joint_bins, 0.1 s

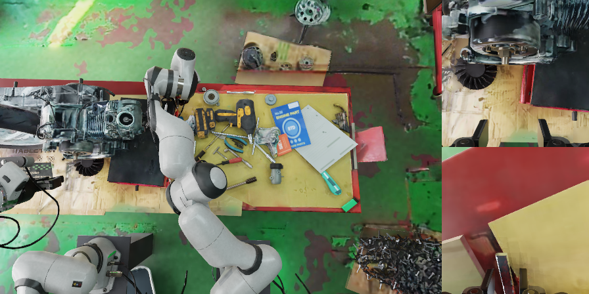R joints -139 -69 137 -57 61 99 18, 675 21 23, -22 27 -94, -37 -91 -18, 26. L joints -11 -66 14 -153 6 103 -8, 290 315 393, 27 -15 -95, 6 -98 17, 48. Camera 238 -216 1332, 18 1 -98, 3 -100 0

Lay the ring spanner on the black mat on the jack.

128 128 128 128 128 128 128 76 128 128 128 128 128 128 128 135
